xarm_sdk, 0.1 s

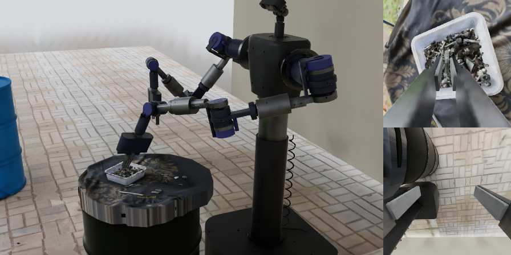R 415 -480 124, -1 0 -100, -3 -100 0, 90. L 668 -70 66, 32 -24 -91, -91 -35 -23, 12. Camera 974 1681 889, -32 -88 -34, -94 34 0
right.set_servo_cartesian([414.6, -480.3, 124.2, -179.9, 0.4, -1.8])
right.set_gripper_position(846)
left.set_servo_cartesian([667.8, -70.4, 65.9, -165.9, -19.4, -73.7])
left.set_gripper_position(113)

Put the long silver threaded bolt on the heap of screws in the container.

right.set_servo_cartesian([414.6, -480.2, 124.1, -179.9, 0.4, -1.8])
left.set_servo_cartesian([667.8, -70.5, 59.8, -166.0, -19.3, -73.6])
left.set_gripper_position(0)
